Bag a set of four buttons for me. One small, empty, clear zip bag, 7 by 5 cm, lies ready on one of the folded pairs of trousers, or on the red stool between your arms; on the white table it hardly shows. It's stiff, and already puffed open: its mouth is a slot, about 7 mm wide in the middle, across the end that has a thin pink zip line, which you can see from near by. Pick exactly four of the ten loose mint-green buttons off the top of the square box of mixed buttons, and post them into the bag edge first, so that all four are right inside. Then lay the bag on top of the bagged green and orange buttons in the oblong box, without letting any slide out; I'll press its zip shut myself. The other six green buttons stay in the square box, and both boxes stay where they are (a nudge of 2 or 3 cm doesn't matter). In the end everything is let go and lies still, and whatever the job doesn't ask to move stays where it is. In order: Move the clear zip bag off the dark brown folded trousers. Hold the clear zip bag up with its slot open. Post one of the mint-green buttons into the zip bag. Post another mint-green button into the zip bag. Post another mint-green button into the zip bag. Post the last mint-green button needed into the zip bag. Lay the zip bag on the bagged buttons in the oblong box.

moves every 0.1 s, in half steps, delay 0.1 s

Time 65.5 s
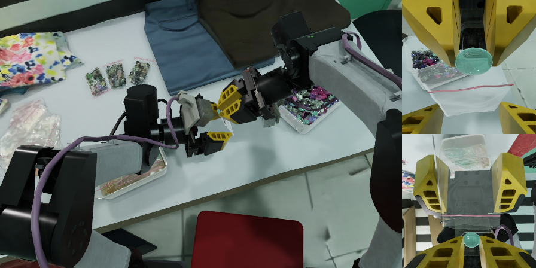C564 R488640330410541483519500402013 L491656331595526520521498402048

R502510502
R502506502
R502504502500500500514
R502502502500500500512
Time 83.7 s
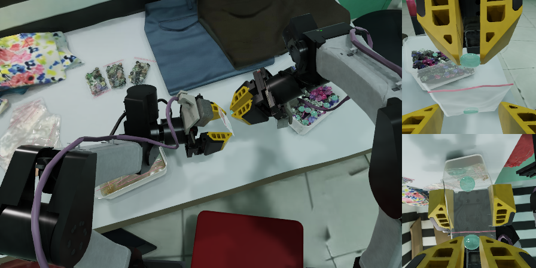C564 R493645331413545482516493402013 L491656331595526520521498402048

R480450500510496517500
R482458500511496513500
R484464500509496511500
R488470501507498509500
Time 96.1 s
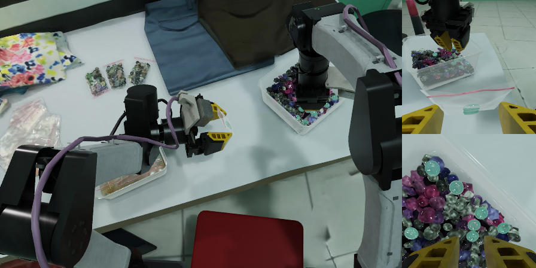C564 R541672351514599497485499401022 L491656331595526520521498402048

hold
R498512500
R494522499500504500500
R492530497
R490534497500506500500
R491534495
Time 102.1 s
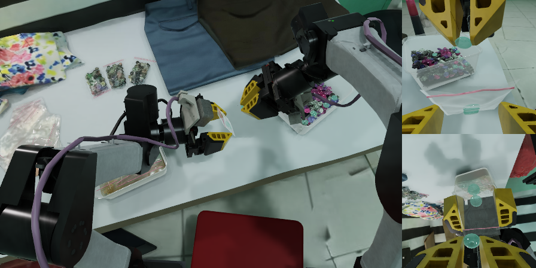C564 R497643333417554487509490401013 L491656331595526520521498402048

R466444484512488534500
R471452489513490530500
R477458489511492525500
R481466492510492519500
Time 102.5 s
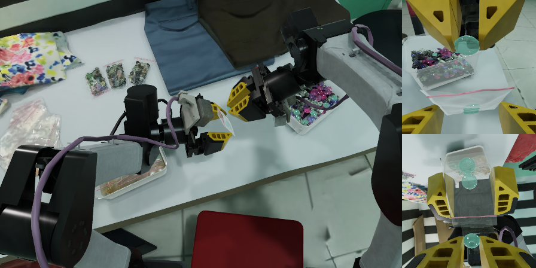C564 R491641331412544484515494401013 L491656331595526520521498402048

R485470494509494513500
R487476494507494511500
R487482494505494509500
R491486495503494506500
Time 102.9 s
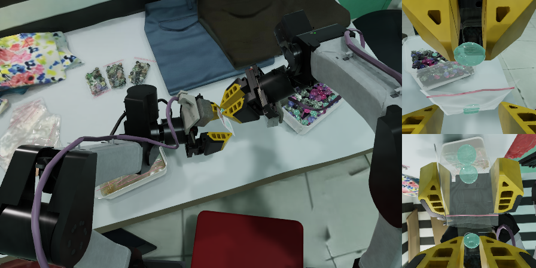C564 R489640331411542482518497402013 L491656331595526520521498402048

R492492497501496506500
R494494499501496506500
R496488500501498506500
R498484500501498506500
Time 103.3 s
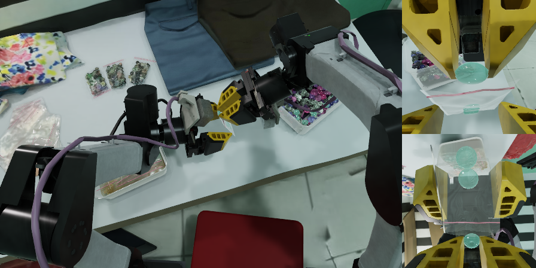C564 R487642330411542481520497402013 L491656331595526520521498402048

R500484498
R502484498
R502484498
R502484498
R502484498
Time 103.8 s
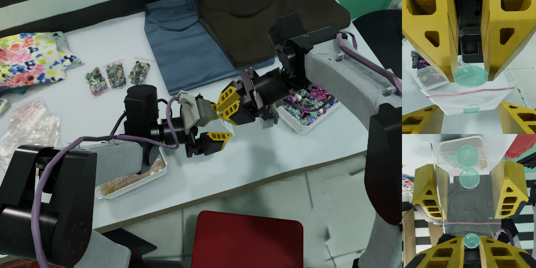C564 R487642330411541481520498402013 L491656331595526520521498402048

R502486500
R504488500
R504490502
R502490504
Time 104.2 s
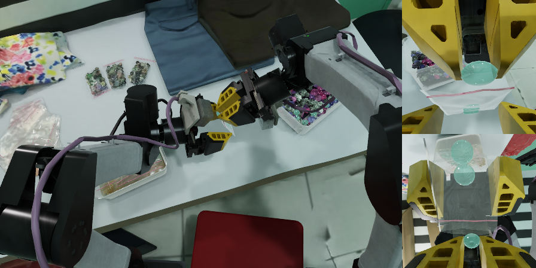C564 R487641329410540479521497402013 L491656331595526520521498402048

R500492504
R500494504
R502496502
hold
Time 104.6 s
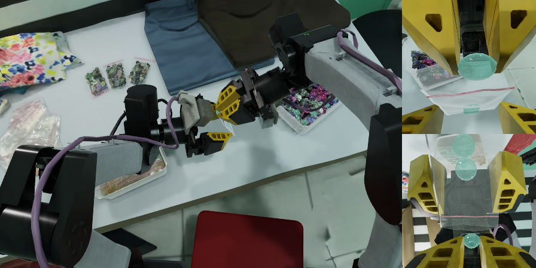C564 R487640330410539480521497402013 L491656331595526520521498402048

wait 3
R504500504502502500500
R507502509
R507502507
R505502507
R502502504
hold
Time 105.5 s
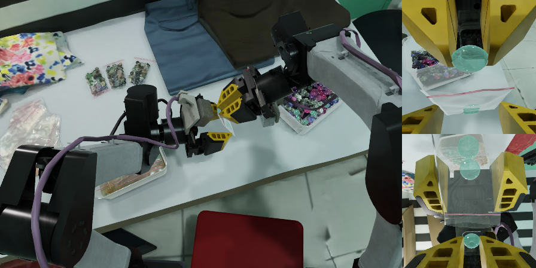C564 R488640331410539481520498402013 L491656331595526520521498402048

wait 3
R496506500
R492508497
R492508497
R495508495
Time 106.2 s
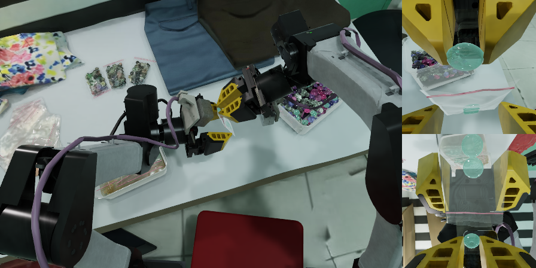C564 R488640331410539482520500402013 L491656331595526520521498402048

R496508496
R497510494
R497510492
R497510492
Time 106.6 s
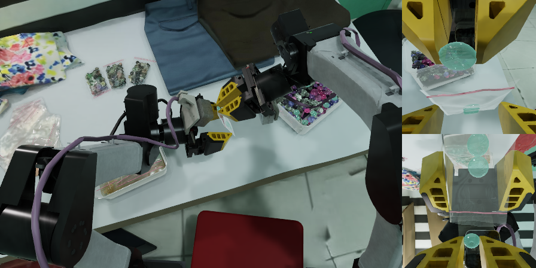C564 R488640332410539482520500402013 L491656331595526520521498402048

R499506494
R496502496
R496500496
R496500496
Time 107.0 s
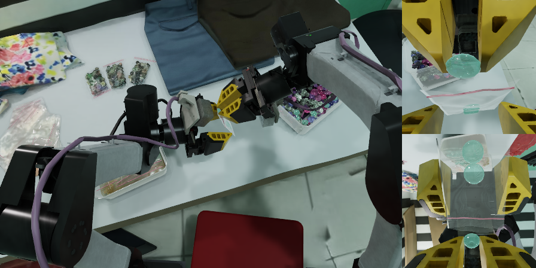C564 R487641331410539481519498402013 L491656331595526520521498402048

hold
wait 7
R502498498
R502498496
R502498496
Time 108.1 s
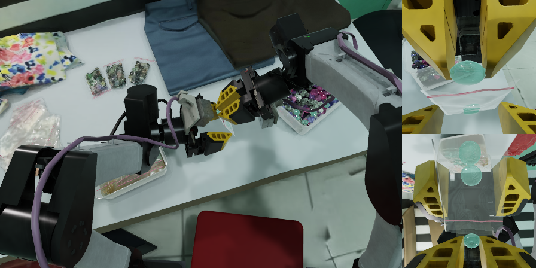C564 R487641330410539481520498402013 L491656331595526520521498402048

R502502498
hold
hold
R500500502500498498514
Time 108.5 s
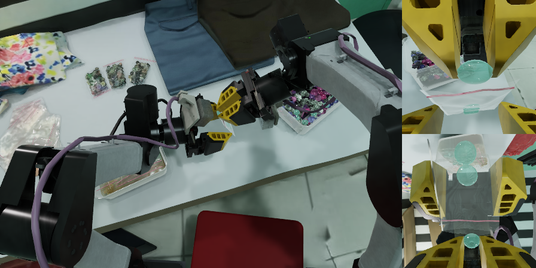C564 R487641330410539481520498402013 L491656331595526520521498402048

R500500502500498498510
R500500502500500500505
R500500504
R500500504
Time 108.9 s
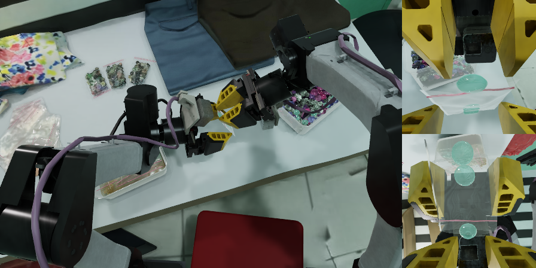C564 R487641330410539481520497402024 L491656331595526520521498402048

R500500504
R500500504
R500492504
R500484504
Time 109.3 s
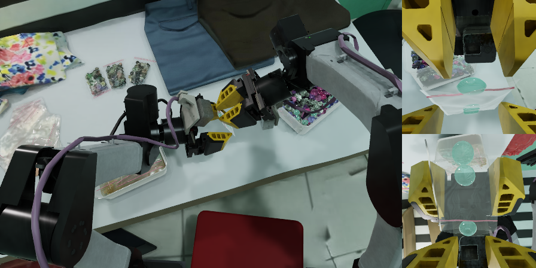C564 R487641330410539481520498402024 L491656331595526520521498402048

R513480508517496496500
R527480509529494489500
R541490511540492485500
R551500512546492483500
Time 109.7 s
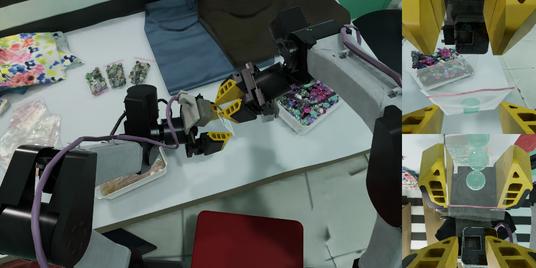C564 R488638332412544483523508403024 L491656331595526520521498402048

R559506515548490482500
R558508517551488480500
R554512516551484478500
R554514516553482478500
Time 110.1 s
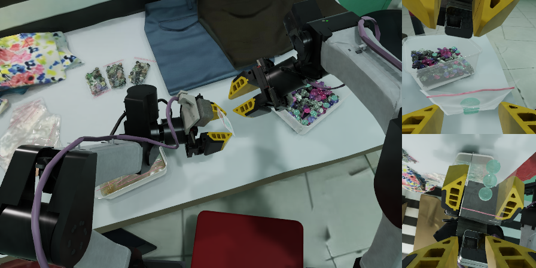C564 R496640335417554490529527408024 L491656331595526520521498402048

R554516516551480476500
R554516518551478476500
R554516518549476474500
R554516518549474474500
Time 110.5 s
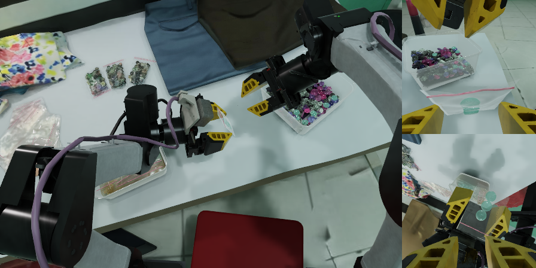C564 R503644337424565495542543420024 L491656331595526520521498402048

R554518518547472473500
R554518518545470473500
R554518520545468473500
R554520522544466471500
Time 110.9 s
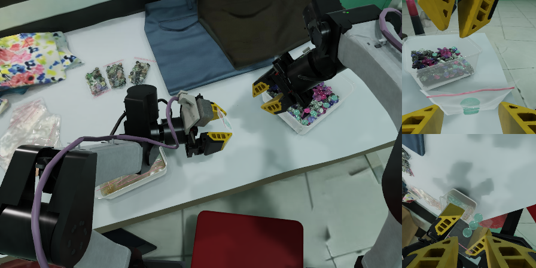C564 R509647340432574500558553438024 L491656331595526520521498402048

R554526520540466470500
R554528520538464470500
R554532520534464470500
R556536523532462467500
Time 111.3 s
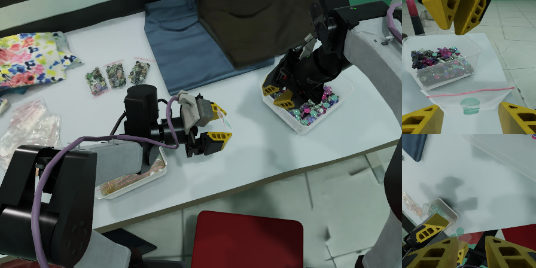C564 R516649343442581505573555459024 L491656331595526520521498402048

R554538522530460467500
R554546522526460467500
R554550520524458467500
R554550520522458466500
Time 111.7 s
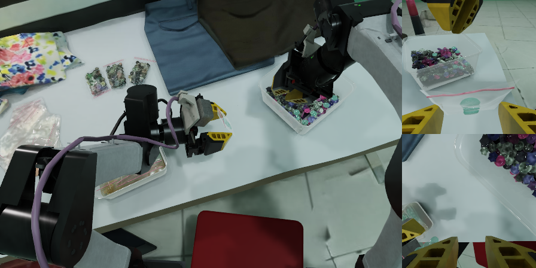C564 R522652345453588508586548483024 L491656331595526520521498402048

R552550520520458468500
R552548522520456468500
R550550524520456468500
R549550526518454468500
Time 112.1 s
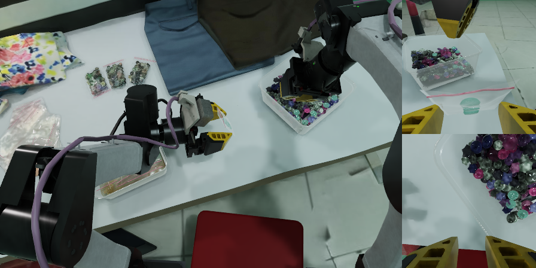C564 R528657347464593508593535506024 L491656331595526520521498402048

R548550524516454468500
R546554523514454467500
R544554521514454469500
R538552519511456471500
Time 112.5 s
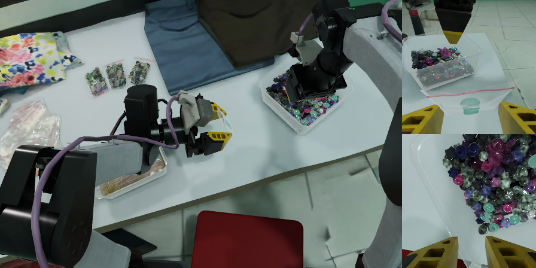C564 R532662350476597509593520530024 L491656331595526520521498402048

R531548512507466477500
R526548505503470478500
R522550501500474482500
R520550498498476484500
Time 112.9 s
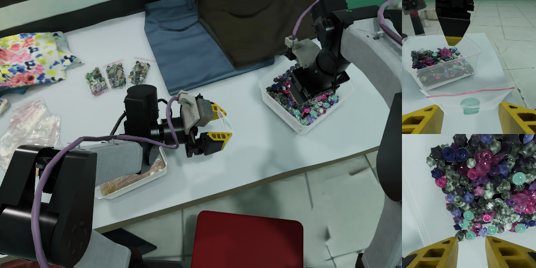C564 R536665352484598512589509546024 L491656331595526520521498402048

R517550496498480486500
R513548495496480485500
R509548493496478485500
R507546495496480485500
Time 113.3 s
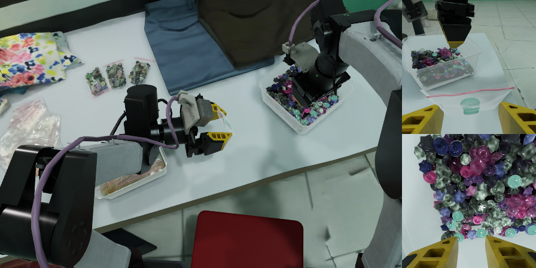C564 R538668353488599512584503554024 L491656331595526520521498402048

R503542492495486489500
R503538490495492493500
R505534491495496495500
R503532490492496497500
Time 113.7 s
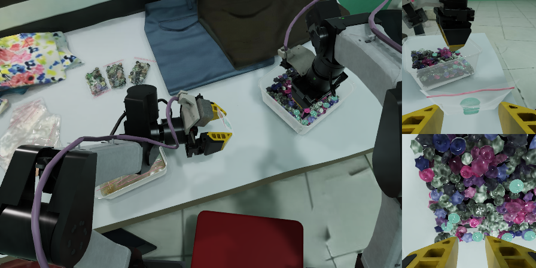C564 R538669353491599512581500559024 L491656331595526520521498402048

R503530490492498497500
R503528490492498497500
R503526490494500497500
R503518494
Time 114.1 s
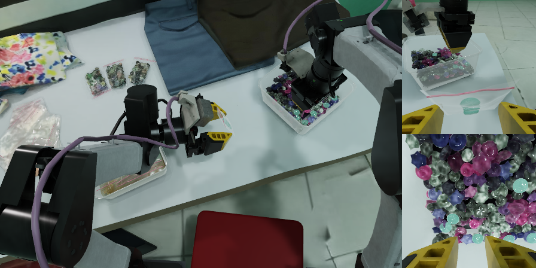C564 R538672352492599510581501559024 L491656331595526520521498402048

R500508498
hold
hold
hold
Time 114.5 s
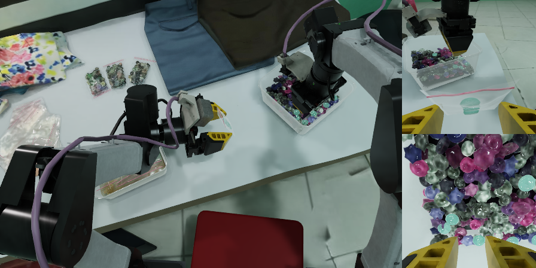C564 R538673352492599510581501559024 L491656331595526520521498402048

hold
R504500496493500495500
R509502493487500490500
R513502493481500488500
R515498490480500486500
R516502488480500486500
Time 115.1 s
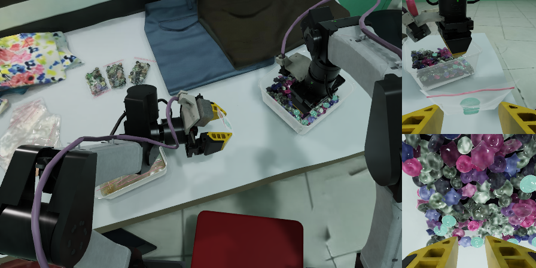C564 R539675352497600504580500560024 L491656331595526520521498402048

R516510484478500483500
R514514482480500486500
R514514484481502488500
R512508483485502488500
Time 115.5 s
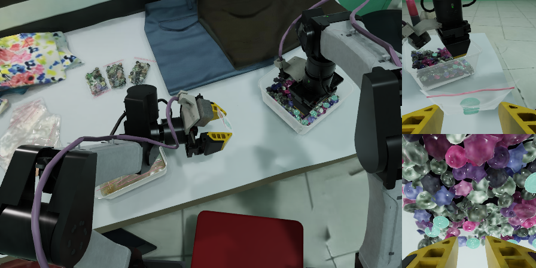C564 R541678351504600494580501560024 L491656331595526520521498402048

R511504489487502490500
R511504491489502491500
R507504493491504493500
R507502493493504495500
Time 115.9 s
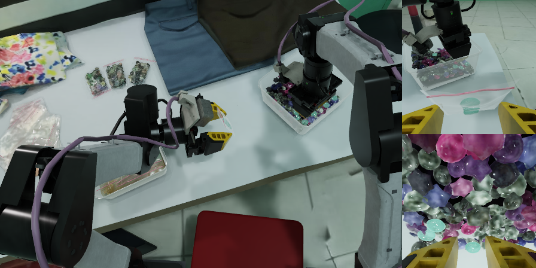C564 R542680350507599490579501561024 L491656331595526520521498402048

R505500493494504497500
R505502493496504498500
R505502493496504498500
R505500493496504498500
R505502493496504498500
R505502493496504498500
R503502492
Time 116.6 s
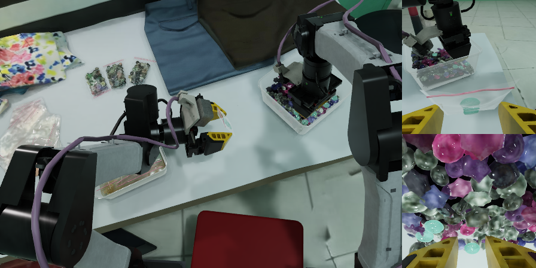C564 R542680350508599490580500560024 L491656331595526520521498402048

R503500492
R503500492
R503500494
R500500496
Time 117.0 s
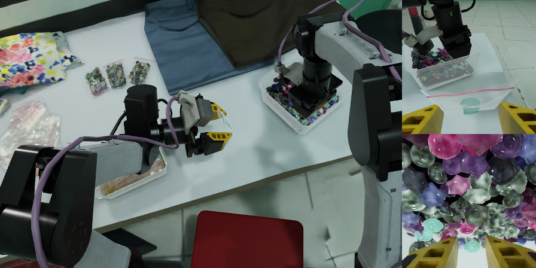C564 R542680350508599489580500559024 L491656331595526520521498402048

hold
hold
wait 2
R500502500500500502495
R500500500500500502495
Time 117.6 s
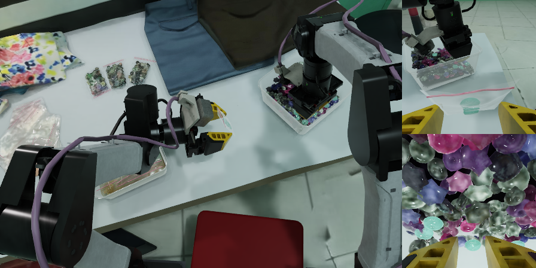C564 R542680349509599488580500559022 L491656331595526520521498402048

R500500500500500502494
R500500502500500500494
R500500502500500500494
R500500502500500500494
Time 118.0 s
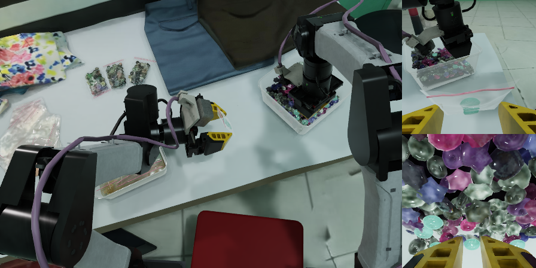C564 R542680349509599487580500559014 L491656331595526520521498402048

R500500502500500502495
R500500502500500502495
R498500502500500502495
R493490507502500500507
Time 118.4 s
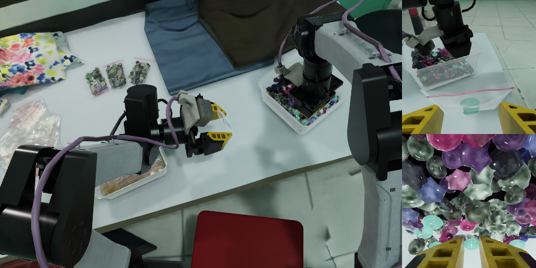C564 R542680349509599487580500559013 L491656331595526520521498402048

R488480513
R483478522
R476480529
R480488518
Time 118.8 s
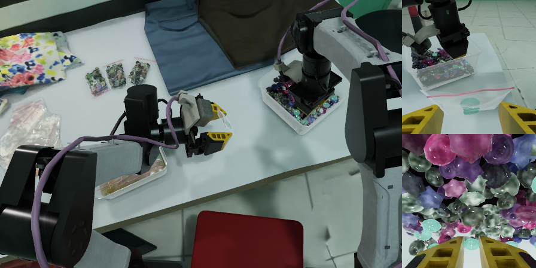C564 R541679353509599488580500559013 L491656331595526520521498402048

R485498504
R493500495
R496500498
R496502498
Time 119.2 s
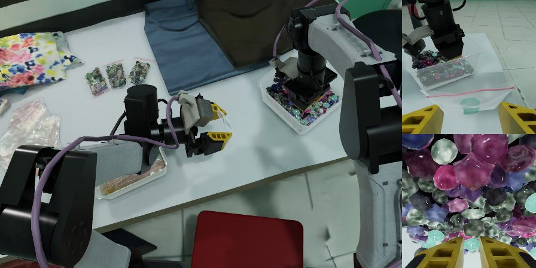C564 R540679354509599488580500560013 L491656331595526520521498402048

R496502498
R496500498
R496500498
R496500498500500500514
R496500498500500500509
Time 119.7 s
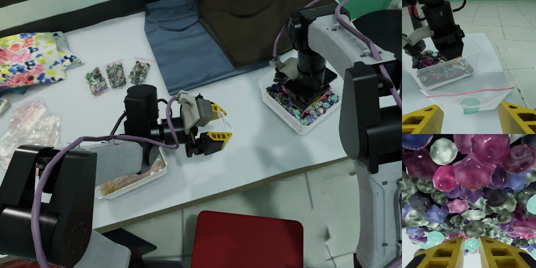C564 R540680353509599487580500559018 L491656331595526520521498402048

R496500500
R496500500
hold
hold
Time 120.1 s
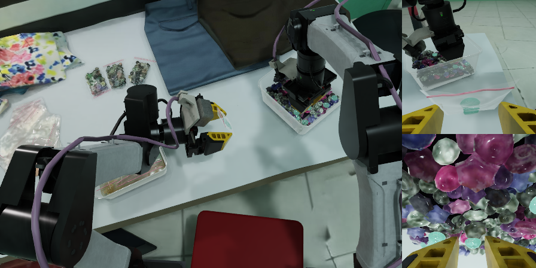C564 R539680353509599487580500560023 L491656331595526520521498402048

hold
R500490500
R500480500
R502472498513500510500
R504462498524500519500
R506454499533500524500
R507448511539498527500
